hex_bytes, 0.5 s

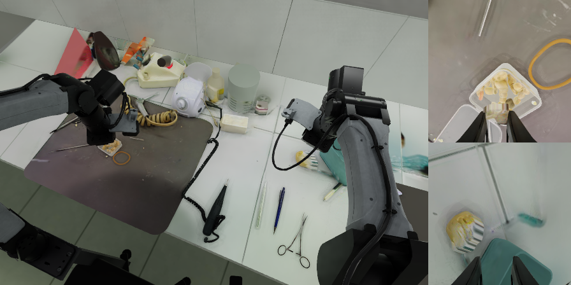R 267 579 346, 9 92 37, 53 -36 77, 24. L -316 656 379, -11 98 14, 19 16 -97, 17. Camera 720, 0 88 48, 100 0 0

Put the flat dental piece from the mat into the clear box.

AB968A84A87097383DBF37FD8158447C27D880CDD0
